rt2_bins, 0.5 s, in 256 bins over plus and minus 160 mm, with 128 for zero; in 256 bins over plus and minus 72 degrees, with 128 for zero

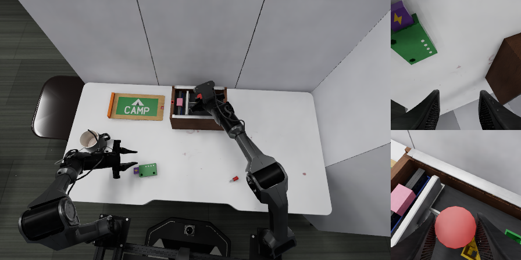R 533 -11 174, 64 35 -68, 49 -87 1, 36. L 266 245 131, 32 -66 -68, 92 4 39, 37. Camera 52 -18 996, 37 3 -93, 7 -100 0

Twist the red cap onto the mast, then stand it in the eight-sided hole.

0 128 129 116 128 128 128 255 128 128 128 128 128 128 157
